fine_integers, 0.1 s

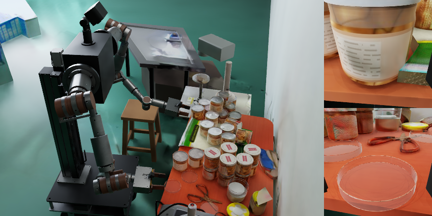R 372 -353 38, 100 3 -6, 3 -100 -1, 71. L 476 285 48, 98 -8 -18, -8 -100 0, 72. Camera 493 -1562 1330, -8 82 -56, 99 10 0
37205,-35280,3769,-22713,-312,-21327,7140,47550,28527,4767,23699,-994,19747,7200

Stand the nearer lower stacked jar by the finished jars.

37213,-35265,3777,-22703,-323,-21334,7175,49004,28279,3920,23724,-714,19954,7200
